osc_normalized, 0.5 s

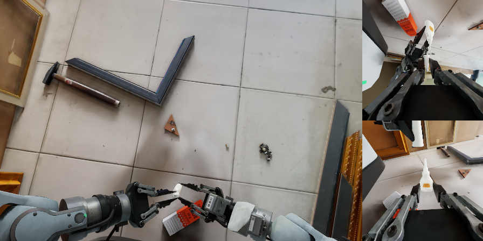R 189 9 53, 17 90 -40, 98 -21 -6, 33. L 184 21 151, 23 -72 -65, 93 37 -7, 13. Camera 248 0 737, 20 6 -98, 17 -99 -2

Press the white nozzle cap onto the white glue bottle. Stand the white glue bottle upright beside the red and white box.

[-0.033, 0.020, -0.083, 0.004, -0.081, 0.084, 1.00, -0.001, 0.002, -0.099, 0.000, -0.116, -0.081, 1.00]
